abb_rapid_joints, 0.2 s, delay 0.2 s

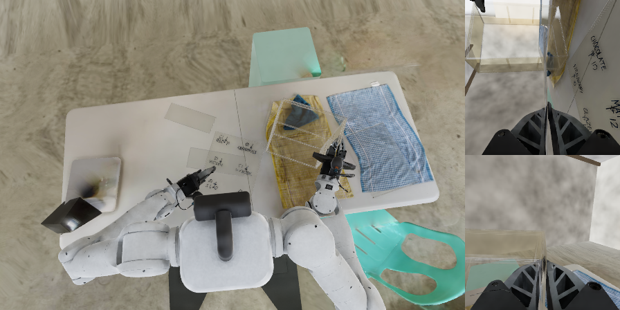R joints -148 -58 110 -130 32 -15 -33, 336 -437 307, 90 -43 3, -43 -90 2, 3. L joints 97 -33 -41 -106 62 -7 22, 307 36 140, 54 -82 -18, -9 15 -98, 2. Camera -31 -19 1291, 32 -2 -95, -9 -100 -1
T_ROB_R: MoveAbsJ [-147.8,-57.9,110.2,-130.4,31.7,-14.7,-32.8], vmax, fine, tool0;
T_ROB_R: g_MoveTo 2.8;
T_ROB_L: MoveAbsJ [97.1,-32.6,-40.7,-106.5,62.3,-7.2,22.4], vmax, fine, tool0;
T_ROB_L: g_MoveTo 2.5;

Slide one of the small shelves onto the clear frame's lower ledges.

T_ROB_R: g_MoveTo 0.0;
T_ROB_L: MoveAbsJ [91.5,-38.8,-36.2,-107.0,66.6,-6.3,16.7], vmax, fine, tool0;
T_ROB_L: g_MoveTo 0.0;
